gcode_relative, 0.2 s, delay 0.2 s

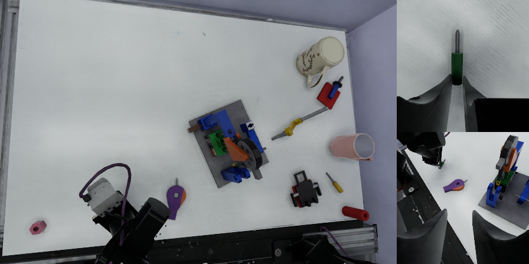R 94 -156 321, 50 84 -21, 83 -54 -14, 31. L 179 257 26, 46 32 -82, 58 -81 1, 13. Camera 297 199 700, 12 -23 -97, -2 -97 23

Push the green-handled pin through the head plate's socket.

T1 G91 G1 X0.0 Y0.0 Z0.0 A0.0 B0.0 C0.0 S31.5
T2 G91 G1 X-1.2 Y-1.2 Z16.6 A-0.3 B1.0 C-0.9 S0.0
